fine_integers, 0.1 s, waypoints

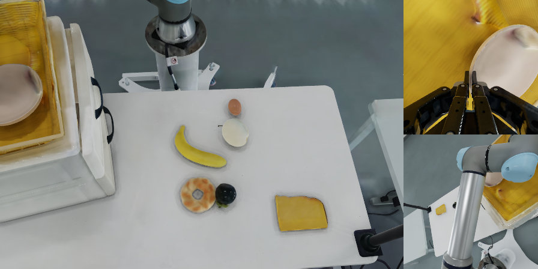R 629 -137 393, 0 42 -91, 0 91 42, 6. Camera 830 466 999, -42 -17 -89, -42 91 3
62903,-13699,39257,5,30630,6799,561

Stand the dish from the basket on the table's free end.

61135,-10262,46475,24,30638,6788,0
